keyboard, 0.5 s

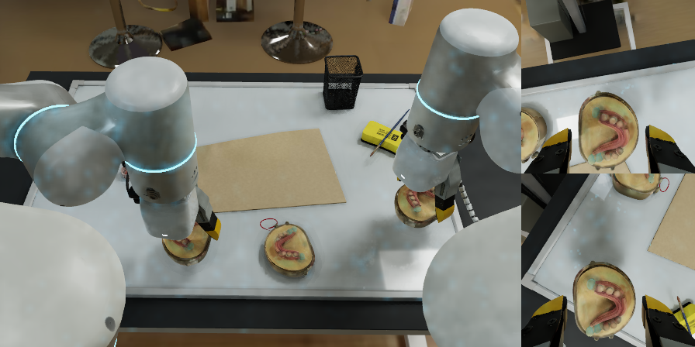R 303 751 562, -1 100 0, -52 -1 85, 90. L -135 768 495, 0 100 -1, -97 0 23, 91. Camera 838, 0 77 64, 100 0 0

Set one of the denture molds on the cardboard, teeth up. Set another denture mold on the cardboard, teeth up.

R> x41 L> d11 f24 w165 q18 x40
